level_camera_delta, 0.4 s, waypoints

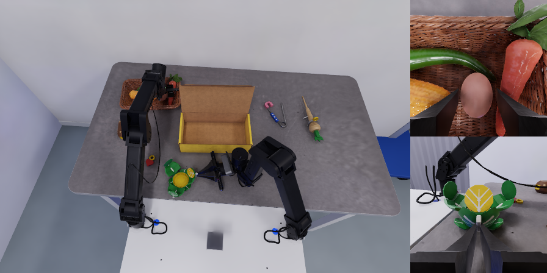R -10 917 353, -98 6 -21, -21 1 98, 6. L -200 912 775, -4 88 47, 100 0 8, 50. Camera 957, 1 86 50, 100 -2 0

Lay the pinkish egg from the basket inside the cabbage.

R500500500500500500494 L500501501501500500483
